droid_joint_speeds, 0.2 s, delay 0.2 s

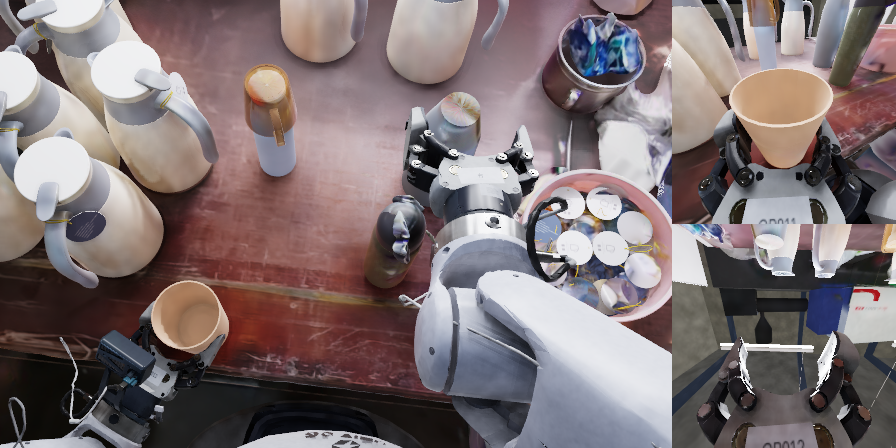R joints 86 -83 -51 -130 -72 -36 24, 441 -83 383, 93 3 -37, -4 100 -2, 103. L joints 105 -15 -24 -123 37 34 54, 268 221 74, 91 -41 -3, -41 -91 0, 93. Camera 142 26 874, 34 1 -94, 12 -99 3

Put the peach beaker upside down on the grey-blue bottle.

[0.07, 0.09, -0.07, -0.02, -0.12, 0.01, -0.10, 0.18, 0.00, 0.00, 0.00, 0.00, 0.00, 0.00, 0.00, 0.59]
